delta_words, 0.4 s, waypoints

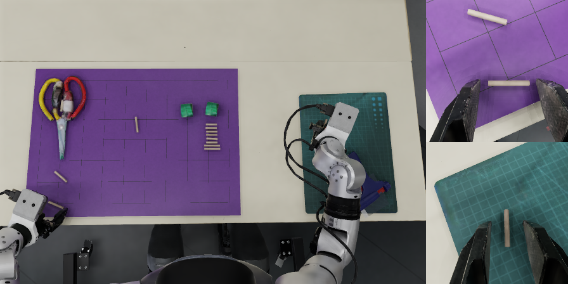R 285 837 192, 24 77 59, 93 0 -38, 26. L -348 849 3, 21 85 49, 93 -1 -37, 49. Camera 864, 2 98 18, 100 -2 0

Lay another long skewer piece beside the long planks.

R right 1 down 1 near 1 tipaway 0 close 1 L right 1 down 3 tipaway 0 close 2
